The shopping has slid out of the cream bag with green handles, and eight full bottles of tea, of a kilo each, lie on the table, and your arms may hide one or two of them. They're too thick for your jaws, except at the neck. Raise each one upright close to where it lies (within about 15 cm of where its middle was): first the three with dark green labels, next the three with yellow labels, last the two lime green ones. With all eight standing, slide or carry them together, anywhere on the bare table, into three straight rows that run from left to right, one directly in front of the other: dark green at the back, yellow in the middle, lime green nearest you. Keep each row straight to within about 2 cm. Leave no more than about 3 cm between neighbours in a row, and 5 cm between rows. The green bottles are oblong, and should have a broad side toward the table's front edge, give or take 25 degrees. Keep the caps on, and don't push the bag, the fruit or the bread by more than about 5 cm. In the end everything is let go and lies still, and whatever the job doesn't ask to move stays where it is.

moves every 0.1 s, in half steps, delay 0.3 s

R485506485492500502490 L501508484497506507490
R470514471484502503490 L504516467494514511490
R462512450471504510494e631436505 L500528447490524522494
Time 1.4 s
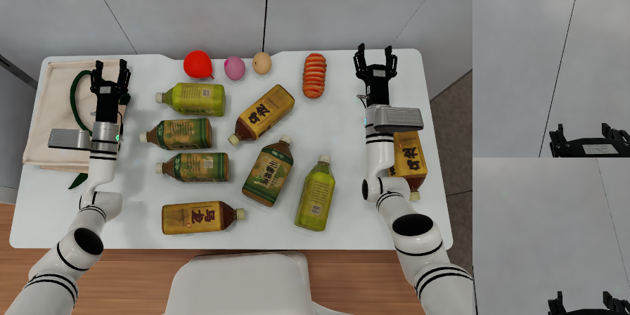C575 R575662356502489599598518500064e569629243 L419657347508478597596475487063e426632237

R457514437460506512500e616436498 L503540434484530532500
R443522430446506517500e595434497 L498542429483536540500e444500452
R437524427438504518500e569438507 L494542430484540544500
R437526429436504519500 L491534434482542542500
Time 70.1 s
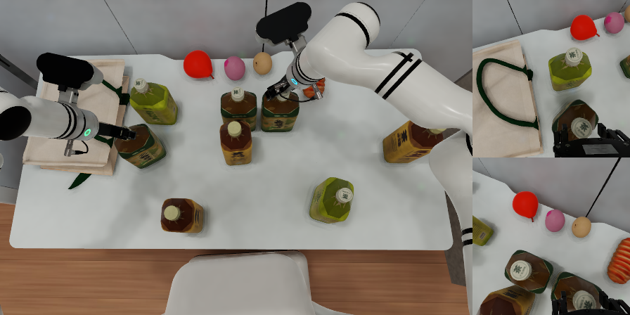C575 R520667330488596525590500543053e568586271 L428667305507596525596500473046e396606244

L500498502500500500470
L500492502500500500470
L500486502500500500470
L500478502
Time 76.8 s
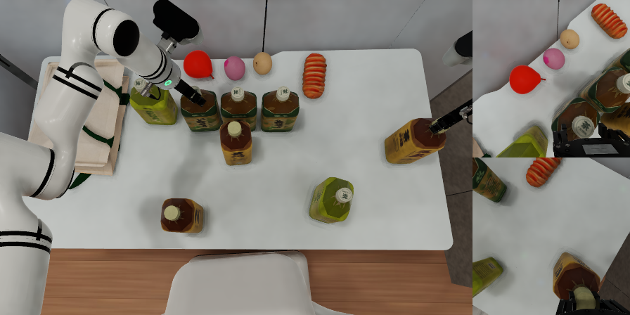C575 R604662305500600499587500550029e603579252 L467668329517597519575500434053e429596267

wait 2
R478498500 L496480493
R455498499 L493458485
R418500498 L488448460502510498500
R398502498 L483452432502520500500
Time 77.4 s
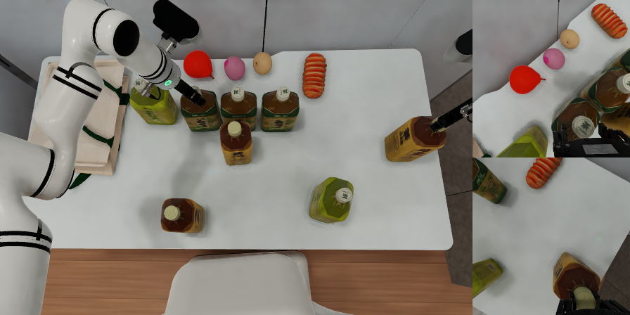C575 R603661306500600500587500549029e603579253 L467666328517597519575500434053e427596267

R377502498500494500490 L474468411500532500500
R365502500500494500490 L475476405498542500500
R361502499500492500490 L475484405498546500500
R359502499500492500490 L478488409500548500500
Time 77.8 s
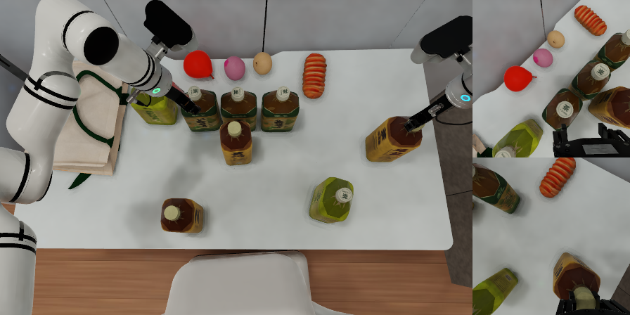C575 R584661306500600500588500548029e600579255 L466657316520596517564501423053e419596264

R361502499500492500490 L478490409500550500500
R359502499500492502490 L478490411500550500500
R369502497500492502490 L480490410498548500500
R379502495e415516533 L480490408498548500500
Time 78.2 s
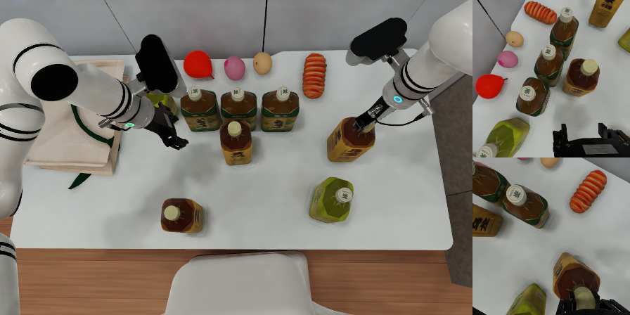C575 R561661306500600500587500549029e592581262 L463654299524597510536500407053e409598259

R393504497e414514527 L481490404500548500500
R397506496 L481492402500546500500e457484470
R403504495 L484500407500538500500e457480470
R409502495 L484502420500528502500
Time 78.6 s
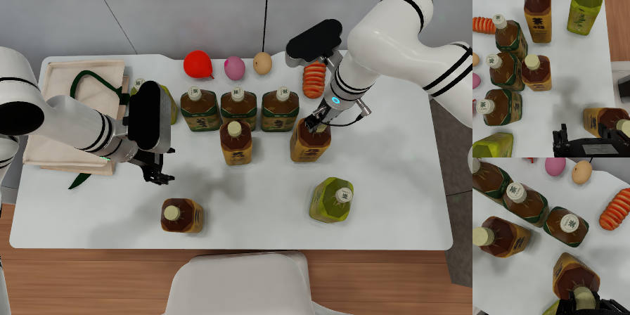C575 R536661306499600501586500551029e576582269 L460651280526597500500500400053e402599254

R436508498 L491514445500514502500
R459516498 L500522467500504500500
R484522499 L501516485e487496488
R494524499 L501506496e489486494
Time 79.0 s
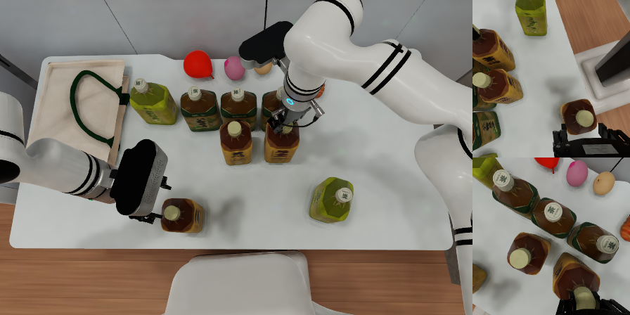C575 R517661305499600500585501552029e562583272 L457652261524597494474500403053e395597248

R498516498500500500526
R500510498500500500526
R500506498500500498522
R502506498500500498505
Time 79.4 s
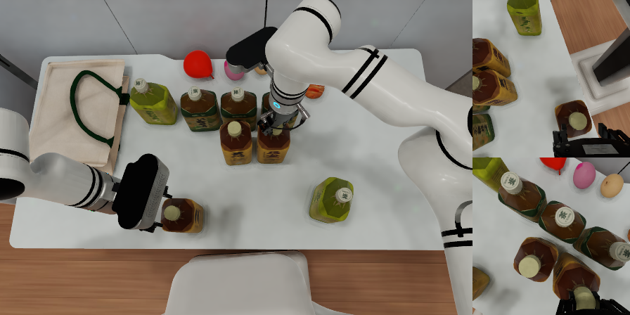C575 R515664305499600500585500552032e558584272 L457654259525597494474500403053e394597246

R502506498
R503508495
R501506496
R502504498
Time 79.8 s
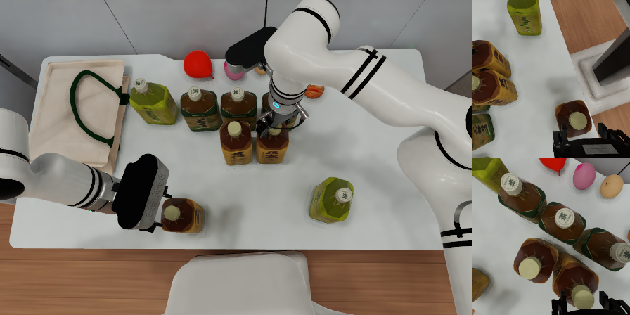C575 R515664306500600501585500552053e558584272 L457654259525597494474500403053e394597246

hold
hold
hold
hold
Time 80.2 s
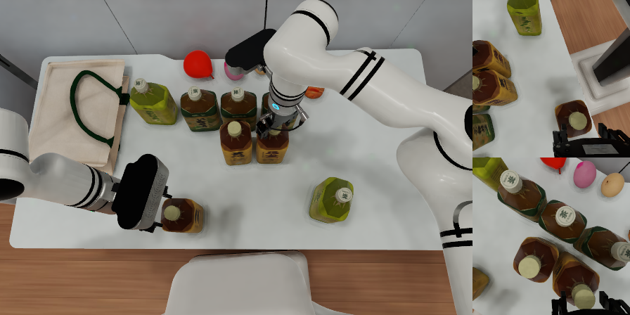C575 R515665305500600500585500552053e559583272 L457654259525597494474500403053e394598246

R503478495 L506522499
R509454492 L513546495
R535440469500496500500 L515552495500500500491
R558440444500492500500 L516548497500500498491
R589452423500486500500 L510526500500500498460
R600462417502482500500 L504508499500500500460
R607472412500482498500 L500500502500500500467
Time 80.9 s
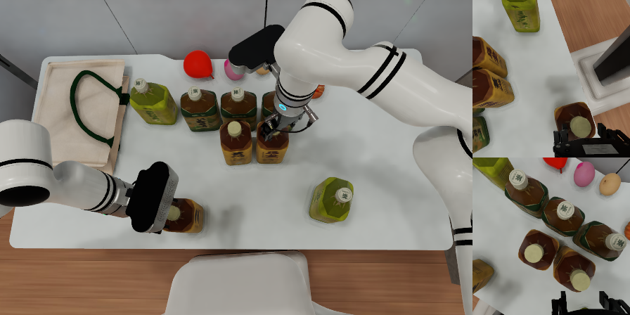C575 R518656300500600500584500554053e565581271 L459662258524597493473500404048e395602245

R605476410500482498500 L500500502500500500470
R598486417500486498500 L500492502500500500470
R589494425500490498500 L500486502500500500470
R561510449 L502480502
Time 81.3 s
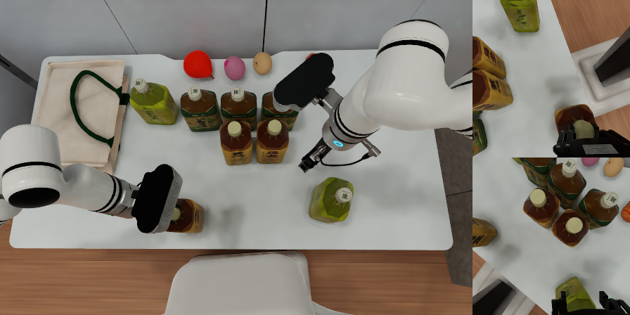C575 R538648280498600500574501567053e588579264 L460664258525597493473500404030e395604244

R539522470 L505478505
R514514489 L505484505
R505504497 L505492503
L503496504
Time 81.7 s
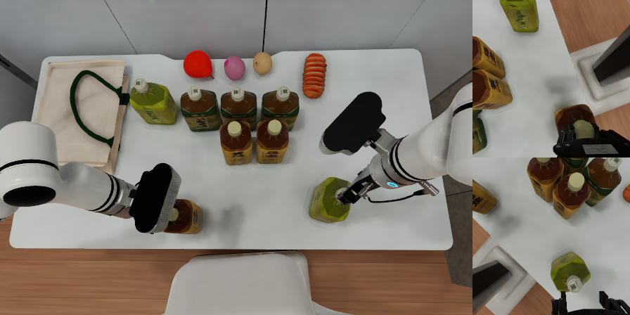C575 R550649269499600500571501570053e600579255 L459662258524597493473499404030e395603245

L505496503
L505496503
L505496503
L502496502
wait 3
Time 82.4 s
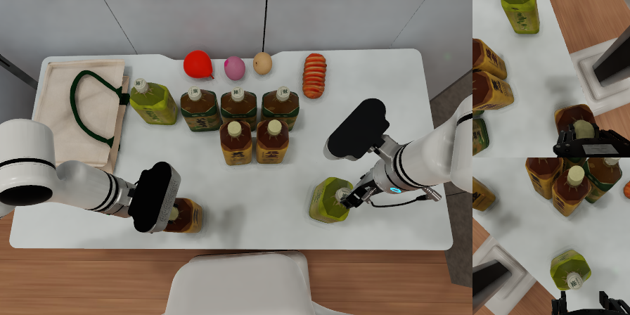C575 R551650268499600500571501570053e602580253 L460661258525597493473500404030e395602246

hold
R500514500 L506498521
R498530500 L510498543
R495534497 L516498572
R493530497 L520500590
R495518497 L528498609502498500490
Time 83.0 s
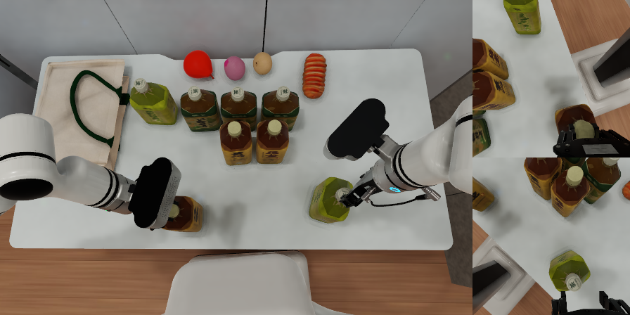C575 R552652269500600500572500570053e602580253 L460661261525597493473500404030e397601247

R497506496 L530498619
L530496612
L529496604
L523496585
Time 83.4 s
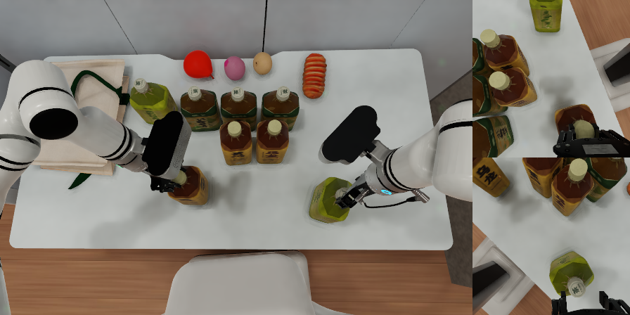C575 R551657269499600500572500570053e602584253 L464661280525597493474500403030e404599255

L520496571
L515504544
L511512524
L504518507
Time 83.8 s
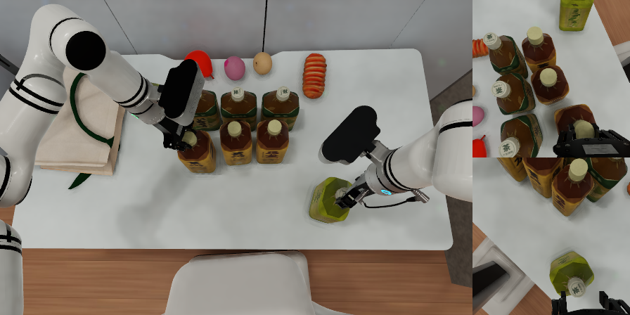C575 R551657269499600500571500570053e602584253 L469661302526596494475500403030e417593264

L498520502
L498512498498500502524
L497506496498500502524
L497502496498500502520
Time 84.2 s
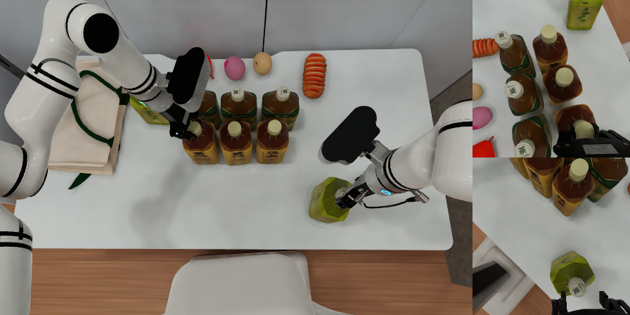C575 R551657268499600500571501570053e602584253 L470663305526596494474501403030e422592267

L493504497498500502505
L493506497
L493506495
L495504495
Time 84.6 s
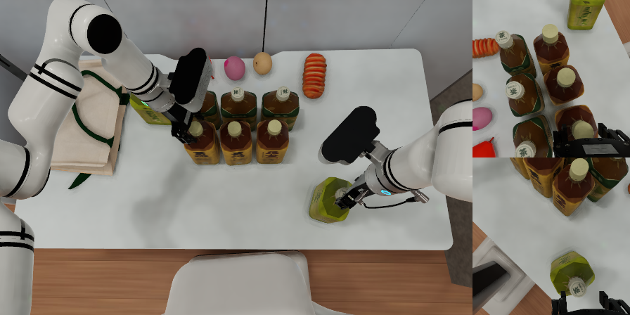C575 R551657268499600500571501570053e602584253 L471663305526596494475501403052e423592267

L495504497
L496504499
hold
hold
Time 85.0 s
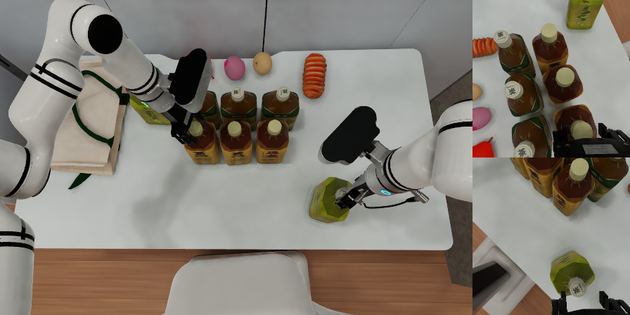C575 R551657268499600500571501570053e602584253 L470664305525597493474500403053e423592267

hold
R500526500
R498552500
R496558499500498500491
R494552499500498500491
R496530499500500502460
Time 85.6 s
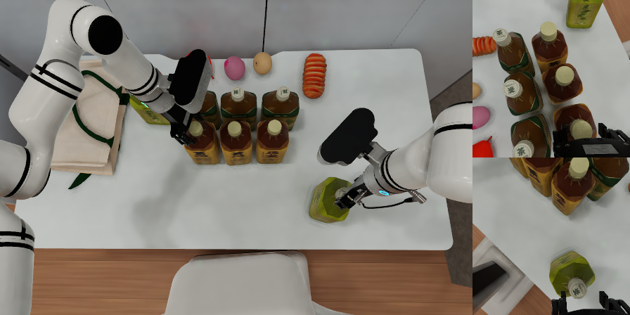C575 R551662268500600500572500570053e602586253 L470664305525597493474500403053e423592267

R496510501500500502460
R498500502502500500467
R498498502500500500472
R498492502500500500472
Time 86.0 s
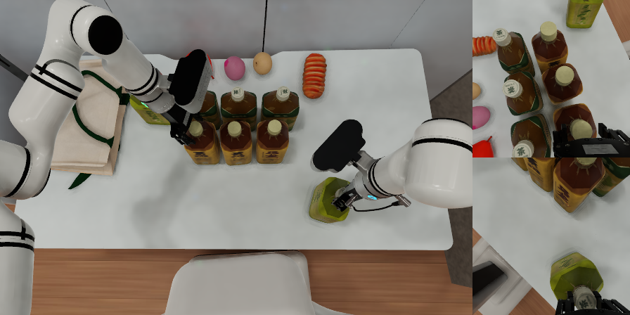C575 R551668268500600500571500570032e602591252 L470664305525597493474500403053e423592267

R498486502500500500472
R498480502
R501478506
R501484506
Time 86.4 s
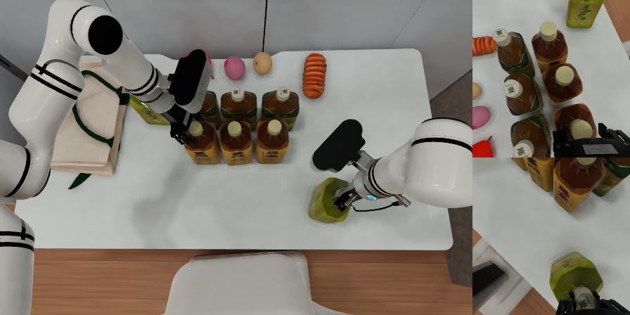C575 R550668267500600499571501570029e602591252 L470664305525597493474500403053e423592267

R501492506
R501496506
R501496506
R501496506
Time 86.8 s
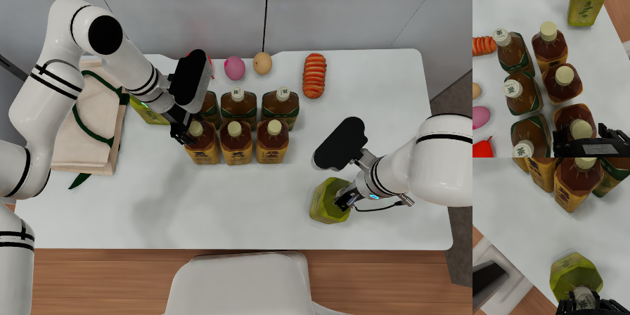C575 R550665267500600499571501570029e602589253 L470664305525597493474500403053e423592267

R501496506
R499496504
hold
hold
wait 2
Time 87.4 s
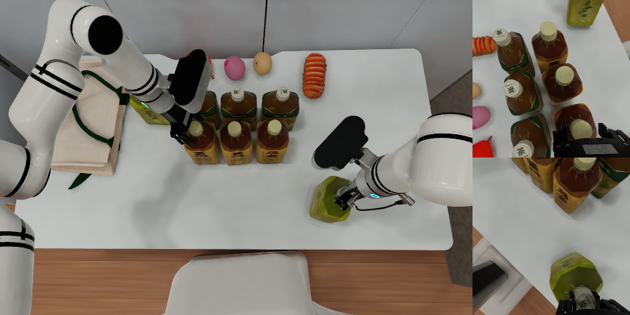C575 R550665268500600500571500570029e601589253 L470664305525597493474500403053e423592267

R481500506500506502490 L493478505
R463498511500512502490 L485456509
R444498515500528502490 L472448526502484498500
R438500516500544500490 L456456537502468500500
R440500514500554500490 L443470542502450500500
R440500514500560500490 L441480544500440500500
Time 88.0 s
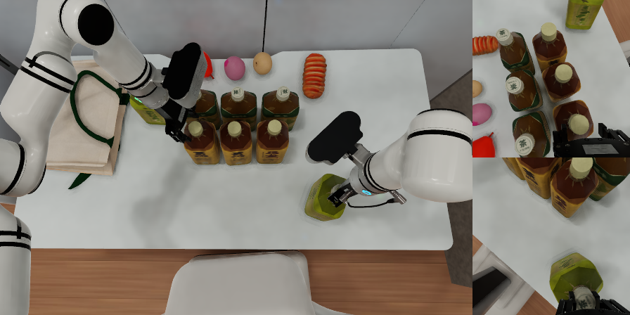C575 R546664270500600500578500563029e598590256 L468659306525597493477499403053e422590267

R443500513500562500490 L439490545500436500500
R445502513500562500490 L445492543502434500500
R445502511500562500490 L445494541502434502500
R445502511500562500490 L445496541502434502500
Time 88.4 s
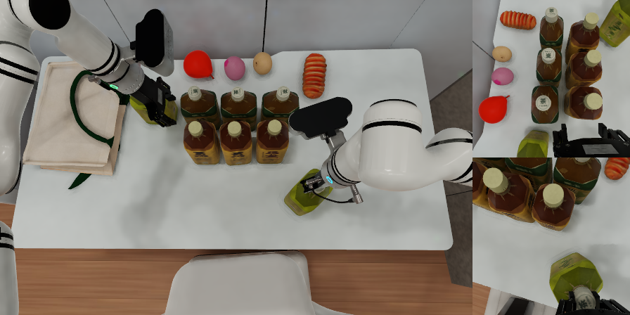C575 R535664273500600500597500524029e587591263 L457654314525597503514499401053e416586265

R438500514500558500490 L445496543502436500500
R432500516500556500490 L441498544502436500500
R424500517500534500490 L444502546502444500500
R422502517500512500490 L448506545502454502500
